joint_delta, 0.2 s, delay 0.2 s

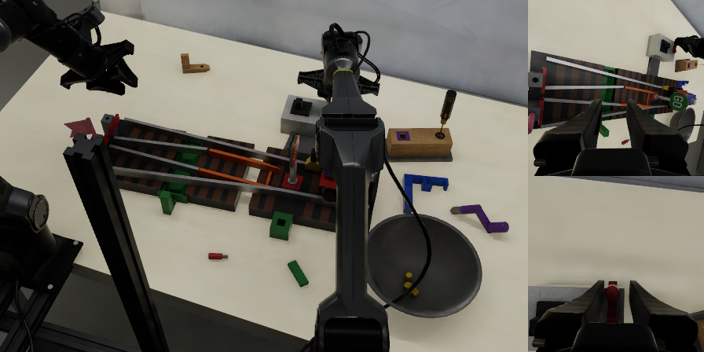R joints 18 145 -127 -4 53 15, 558 -85 68, 41 7 -91, 16 -99 0, 28. L joints 13 76 -54 -37 60 9, 292 247 207, 40 -43 -81, 28 -78 56, 28. Camera -360 -317 960, 57 25 -78, 40 -92 0

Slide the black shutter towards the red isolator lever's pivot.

R505490502494506499501 L500500500500500500501
